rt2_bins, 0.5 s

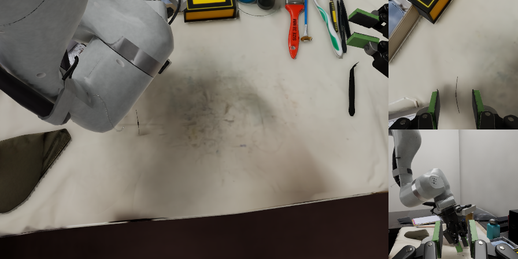R 410 -260 247, 16 95 27, 99 -17 0, 35. L 487 54 42, 31 -29 -91, -71 -70 -1, 44. Camera -10 -3 841, 39 -2 -92, 0 -100 2

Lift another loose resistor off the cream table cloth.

0 128 128 128 128 128 128 153 128 126 117 128 126 127 127
